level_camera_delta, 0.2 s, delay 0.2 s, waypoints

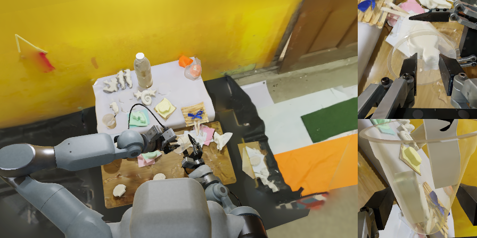R 30 1165 428, -42 15 90, 46 -82 35, 69. L -8 1110 392, 57 77 28, 50 -6 -86, 25. Camera 1285, 0 91 42, 100 0 0

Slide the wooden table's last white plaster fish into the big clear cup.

R500500500500500500459 L516523514500500499475
